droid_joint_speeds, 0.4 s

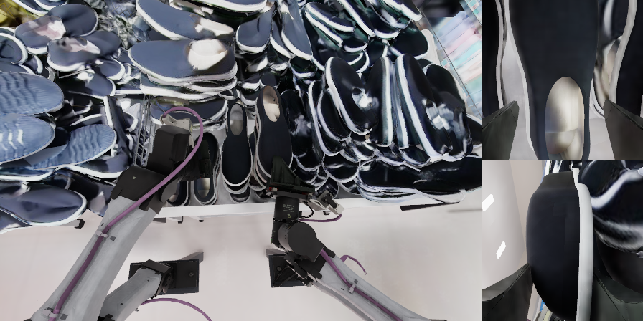R joints 47 46 20 34 59 85, 280 -117 288, 98 -21 7, 7 1 -100, 42. L joints -21 78 69 -44 -2 -24, 310 99 191, 57 -19 -80, -2 -98 22, 71. Camera 109 -5 764, 35 -4 -94, -5 -100 3

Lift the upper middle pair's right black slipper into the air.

[0.02, 0.10, -0.02, 0.10, 0.06, -0.01, 0.69, -0.01, 0.09, -0.15, 0.15, 0.02, -0.01, 0.17]
